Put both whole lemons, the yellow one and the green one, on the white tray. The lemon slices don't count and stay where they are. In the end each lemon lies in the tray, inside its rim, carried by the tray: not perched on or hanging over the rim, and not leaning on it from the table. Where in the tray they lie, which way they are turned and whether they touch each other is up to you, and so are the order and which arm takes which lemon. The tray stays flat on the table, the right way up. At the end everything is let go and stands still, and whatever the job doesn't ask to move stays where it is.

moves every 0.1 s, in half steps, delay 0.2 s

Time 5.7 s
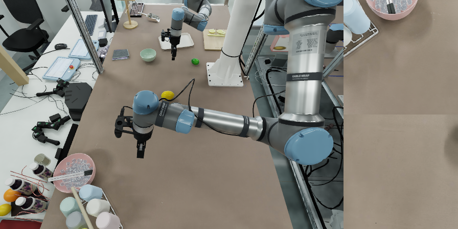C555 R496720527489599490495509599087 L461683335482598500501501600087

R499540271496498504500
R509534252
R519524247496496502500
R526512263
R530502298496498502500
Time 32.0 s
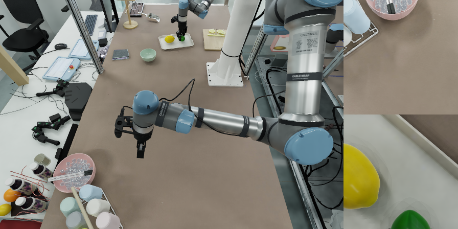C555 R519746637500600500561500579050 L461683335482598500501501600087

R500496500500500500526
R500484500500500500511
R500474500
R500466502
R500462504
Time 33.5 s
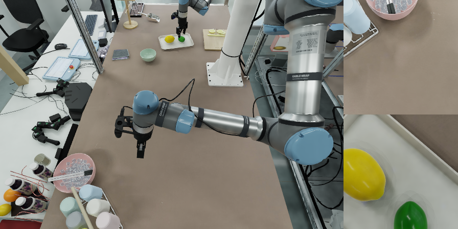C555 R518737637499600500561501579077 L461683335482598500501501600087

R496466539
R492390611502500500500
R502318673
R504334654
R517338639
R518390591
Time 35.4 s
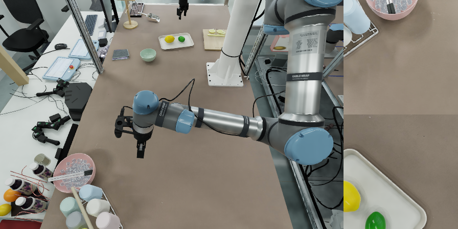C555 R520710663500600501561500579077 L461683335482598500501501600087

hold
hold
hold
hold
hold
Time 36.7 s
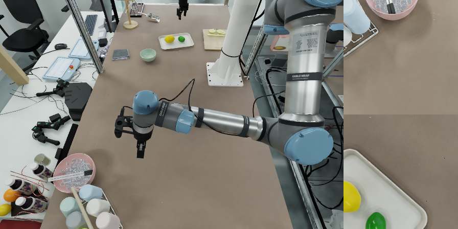C555 R520710662500600501561500579077 L461683335482598500501501600087

done
